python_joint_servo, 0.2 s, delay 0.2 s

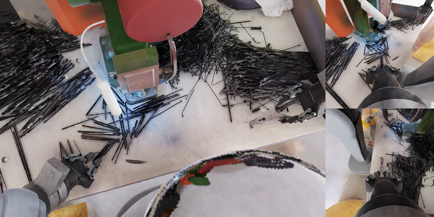R joints -137 9 76 114 14 0 -58, 234 -326 33, -4 42 -91, 100 7 -1, 43. L joints 102 -52 -39 -134 1 41 45, 254 162 20, 36 -47 -80, -79 -61 0, 14. Camera 89 37 943, 26 -7 -96, -26 -97 0
right.servo_j([-2.397, 0.156, 1.332, 1.984, 0.246, 0.000, -1.004])
right.gripper.move(0.043)
left.servo_j([1.784, -0.906, -0.680, -2.333, 0.020, 0.709, 0.781])
left.gripper.move(0.014)

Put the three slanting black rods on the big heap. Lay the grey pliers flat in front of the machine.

right.servo_j([-2.376, 0.195, 1.382, 2.016, 0.246, -0.017, -1.067])
right.gripper.move(0.036)
left.servo_j([1.614, -1.265, -0.792, -2.397, 0.653, 0.722, 1.455])
left.gripper.move(0.007)
